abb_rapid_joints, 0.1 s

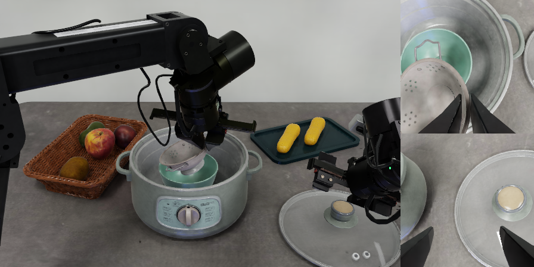R joints 10 37 35 -43 -8 29, 221 -249 140, 63 22 -75, -12 -92 -37, 65. L joints -58 108 108 -68 -18 -36, 282 -30 199, 45 -11 -89, -30 -95 -3, 6. Camera -331 -7 581, 86 -2 -50, -2 -100 0
T_ROB_R: MoveAbsJ [10.2,37.3,35.1,-42.7,-7.9,28.7], vmax, fine, tool0;
T_ROB_R: g_MoveTo 65.1;
T_ROB_L: MoveAbsJ [-57.8,108.4,107.8,-67.7,-18.0,-36.5], vmax, fine, tool0;
T_ROB_L: g_MoveTo 6.1;

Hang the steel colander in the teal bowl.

T_ROB_R: MoveAbsJ [12.4,35.5,31.8,-40.5,0.9,23.0], vmax, fine, tool0;
T_ROB_R: g_MoveTo 66.2;
T_ROB_L: MoveAbsJ [-59.3,113.2,112.2,-73.2,-24.2,-36.7], vmax, fine, tool0;
T_ROB_L: g_MoveTo 0.0;
